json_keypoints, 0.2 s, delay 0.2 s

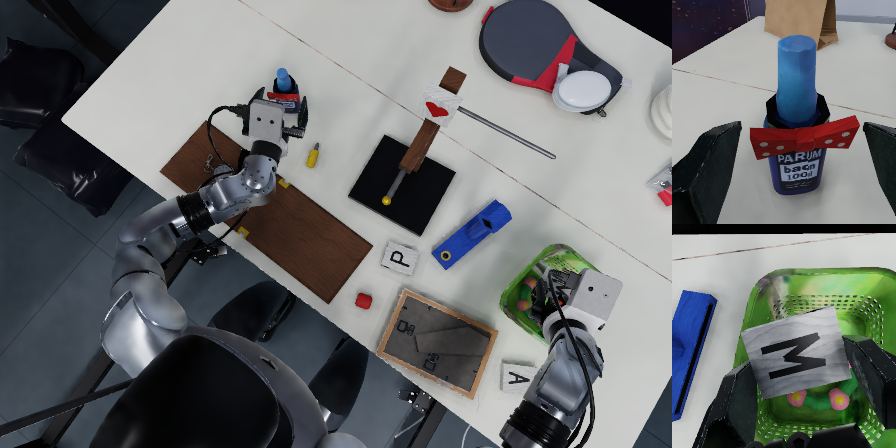R 389 -287 103, 67 13 -73, 21 -98 2, 56. L 396 260 95, 90 41 -17, 41 -91 -5, 68. Camera 137 -44 833, 18 13 -98, 59 -81 0
{"right": {"points": [309.1, -301.8, 190.6, 381.5, -249.6, 101.8, 397.2, -323.8, 103.4]}, "left": {"points": [288.7, 210.6, 115.2, 414.3, 219.9, 93.2, 378.0, 300.4, 97.4]}}

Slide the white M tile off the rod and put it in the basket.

{"right": {"points": [308.9, -305.0, 139.7, 381.0, -257.6, 50.0, 393.4, -322.1, 49.9]}, "left": {"points": [288.7, 210.6, 115.2, 414.5, 219.6, 93.2, 378.0, 300.6, 97.4]}}
